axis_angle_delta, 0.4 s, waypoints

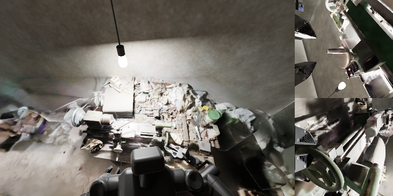R 260 -175 135, 60 72 -34, 78 -62 6, 19. L 120 227 158, 72 -53 45, 13 74 66, 51. Camera -47 -5 1161, 62 -3 -78, -6 -100 -1

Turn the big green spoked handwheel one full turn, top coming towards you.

right position: 0.9 0.1 -2.9; rotation: -0.56 -0.83 0.07 25.7; gripper: 1.5
left position: 0.0 0.0 0.0; gripper: 5.0
